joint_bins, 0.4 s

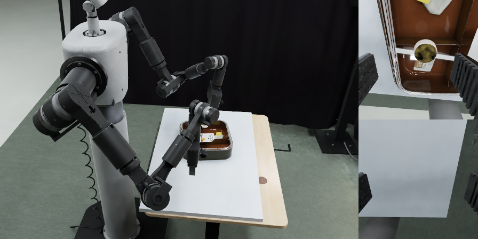R joints -50 75 51 -106 43 125 53, 413 -202 171, -1 0 -100, 1 -100 0, 80. L joints -118 -96 126 -100 -25 131 -60, 465 237 154, -17 -3 -98, 16 -99 1, 62. Camera 475 -1313 1159, -9 82 -56, 99 11 0

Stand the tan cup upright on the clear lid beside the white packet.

128 128 128 128 128 128 128 255 114 131 119 135 120 134 133 197
